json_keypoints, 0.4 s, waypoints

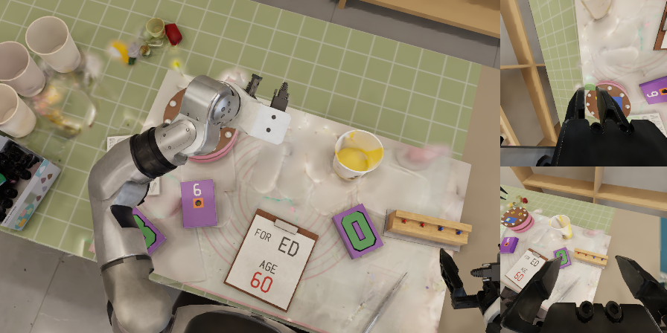R 235 -271 213, 71 32 -63, 38 -92 -4, 81. L 356 101 173, 35 -22 -91, -91 13 -39, 16. Camera 78 9 924, 24 8 -97, 31 -95 0
{"right": {"points": [149.6, -308.7, 288.2, 215.5, -223.8, 214.6, 254.1, -317.5, 211.0]}, "left": {"points": [314.0, 127.3, 281.8, 340.2, 102.8, 165.9, 372.7, 98.3, 179.6]}}

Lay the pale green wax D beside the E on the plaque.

{"right": {"points": [149.6, -308.6, 288.3, 215.4, -223.7, 214.7, 254.1, -317.3, 211.0]}, "left": {"points": [325.3, 149.3, 221.9, 319.2, 169.4, 103.3, 339.1, 170.7, 104.2]}}
